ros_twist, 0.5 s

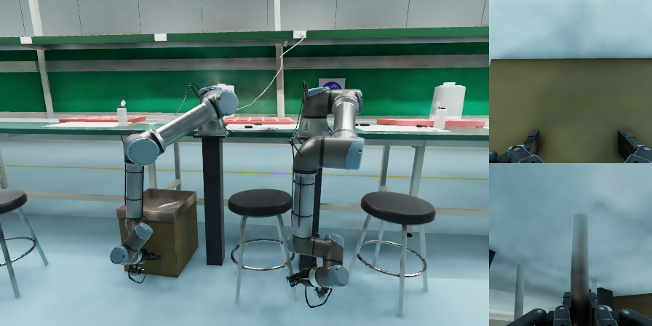R -296 -154 134, 66 52 -54, -65 76 -6, 22. L -166 562 118, 85 -7 -52, 8 100 0, 88. Camera -1438 -62 949, 97 10 -24, 11 -99 0

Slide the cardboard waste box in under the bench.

right_twist: {linear: {x: 0.031, y: -0.019, z: 0.000}, angular: {x: 0.00, y: -0.01, z: 0.10}}
right_gripper: {position: 0.000}
left_twist: {linear: {x: 0.057, y: -0.001, z: -0.001}, angular: {x: 0.01, y: -0.03, z: 0.01}}
left_gripper: {position: 0.088}
